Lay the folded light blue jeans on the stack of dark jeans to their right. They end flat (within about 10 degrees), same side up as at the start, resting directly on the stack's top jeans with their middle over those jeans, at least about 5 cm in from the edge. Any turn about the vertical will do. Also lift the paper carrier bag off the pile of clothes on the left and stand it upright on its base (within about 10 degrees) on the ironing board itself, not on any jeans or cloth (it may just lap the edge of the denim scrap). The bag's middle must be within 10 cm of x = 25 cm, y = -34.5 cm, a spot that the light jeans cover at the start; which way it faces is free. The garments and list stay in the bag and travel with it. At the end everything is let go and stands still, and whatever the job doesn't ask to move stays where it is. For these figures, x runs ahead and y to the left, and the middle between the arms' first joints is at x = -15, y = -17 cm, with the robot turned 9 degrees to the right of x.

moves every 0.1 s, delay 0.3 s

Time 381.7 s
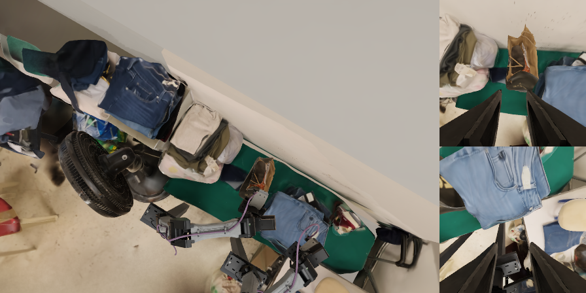C583 R583834177515599500569489428044 L537834236515583554590510458035

hold
hold
hold
hold
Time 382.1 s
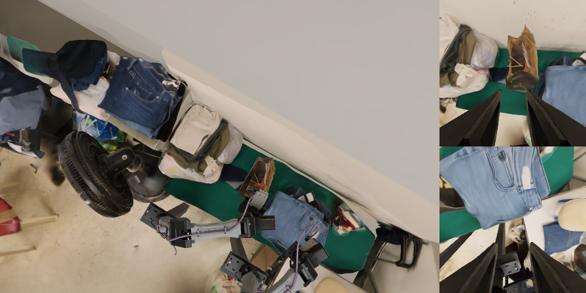C583 R583834177515599500569489428044 L537834236515583554590510458035

hold
hold
hold
hold
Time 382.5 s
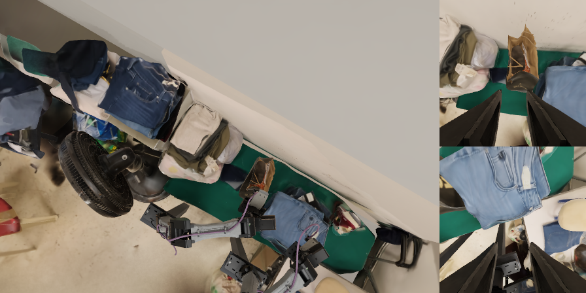C583 R583834177515599500569489428044 L537834236515583554590510458035

hold
hold
hold
hold
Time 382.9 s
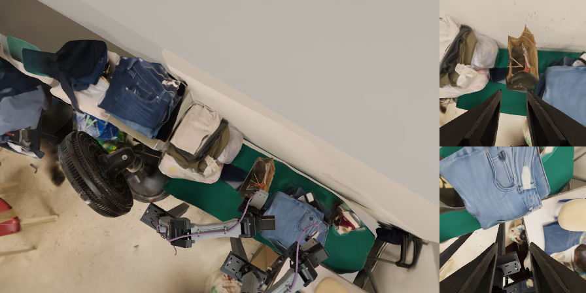C583 R583834177515599500569489428044 L537834236515583554590510458035

done
